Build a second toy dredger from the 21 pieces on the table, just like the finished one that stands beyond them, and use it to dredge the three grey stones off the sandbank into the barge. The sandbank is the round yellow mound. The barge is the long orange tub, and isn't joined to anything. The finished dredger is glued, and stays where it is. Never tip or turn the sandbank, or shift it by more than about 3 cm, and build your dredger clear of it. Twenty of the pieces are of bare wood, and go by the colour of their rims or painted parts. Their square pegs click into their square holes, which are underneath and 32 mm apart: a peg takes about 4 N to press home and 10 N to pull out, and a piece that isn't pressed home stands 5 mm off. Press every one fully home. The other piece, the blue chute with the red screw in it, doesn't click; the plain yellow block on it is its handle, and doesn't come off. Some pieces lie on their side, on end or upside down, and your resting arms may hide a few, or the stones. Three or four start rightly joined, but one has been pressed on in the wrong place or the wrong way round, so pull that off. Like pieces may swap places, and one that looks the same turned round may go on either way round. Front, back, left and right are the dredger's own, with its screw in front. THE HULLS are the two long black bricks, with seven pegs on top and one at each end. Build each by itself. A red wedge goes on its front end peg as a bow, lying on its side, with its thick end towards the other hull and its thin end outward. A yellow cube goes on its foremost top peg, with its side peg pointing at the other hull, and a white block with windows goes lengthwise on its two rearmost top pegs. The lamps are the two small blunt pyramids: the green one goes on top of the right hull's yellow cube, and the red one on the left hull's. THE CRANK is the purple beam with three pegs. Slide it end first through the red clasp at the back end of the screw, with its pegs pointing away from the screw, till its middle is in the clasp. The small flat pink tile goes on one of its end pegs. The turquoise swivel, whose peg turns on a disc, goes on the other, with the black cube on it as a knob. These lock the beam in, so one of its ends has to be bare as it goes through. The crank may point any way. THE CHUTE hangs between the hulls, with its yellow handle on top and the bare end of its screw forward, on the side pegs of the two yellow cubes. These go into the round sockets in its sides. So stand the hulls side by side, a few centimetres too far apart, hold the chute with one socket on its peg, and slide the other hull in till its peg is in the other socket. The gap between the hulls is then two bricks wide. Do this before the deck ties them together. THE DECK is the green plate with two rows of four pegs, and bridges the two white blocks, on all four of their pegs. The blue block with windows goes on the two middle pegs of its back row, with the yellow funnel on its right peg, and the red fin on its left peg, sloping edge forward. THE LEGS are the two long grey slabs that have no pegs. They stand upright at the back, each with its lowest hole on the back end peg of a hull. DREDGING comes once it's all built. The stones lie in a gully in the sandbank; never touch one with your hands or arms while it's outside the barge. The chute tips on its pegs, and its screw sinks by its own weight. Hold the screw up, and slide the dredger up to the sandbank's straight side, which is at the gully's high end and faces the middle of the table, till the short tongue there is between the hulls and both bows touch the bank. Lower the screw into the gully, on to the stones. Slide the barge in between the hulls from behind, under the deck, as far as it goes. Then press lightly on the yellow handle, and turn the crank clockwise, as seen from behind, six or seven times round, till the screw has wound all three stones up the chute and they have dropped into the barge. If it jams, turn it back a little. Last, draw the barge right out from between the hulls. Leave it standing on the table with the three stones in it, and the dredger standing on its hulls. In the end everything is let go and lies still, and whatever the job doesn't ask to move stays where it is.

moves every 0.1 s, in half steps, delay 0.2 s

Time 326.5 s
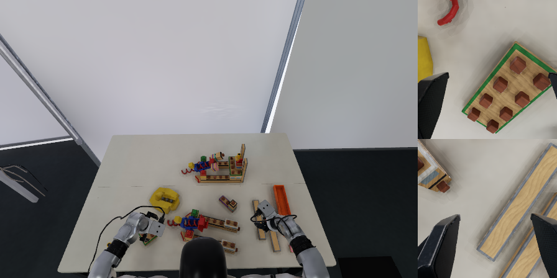C547 R555724338466584543579501561054e574670276 L436739331510598516464518408082e416688278

R506492508 L449506506500552542500
R504492507 L462500505500542534500
R501496504 L472496509503534528500
L480494509503518517500
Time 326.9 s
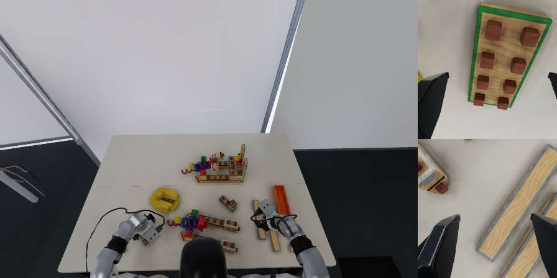C547 R555724339466583544580501560054e574670276 L428742330490599514431504427082e417688281

L487494510504508510500
L493492510
L493490510
L492490509
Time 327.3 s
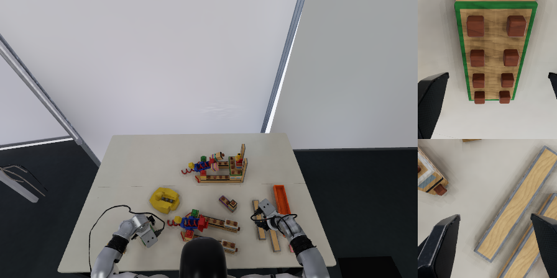C547 R555723339467583544580500560054e574670276 L426743330484598515423497436082e417688281

L492490509
L492492509
L494492509
L496494504
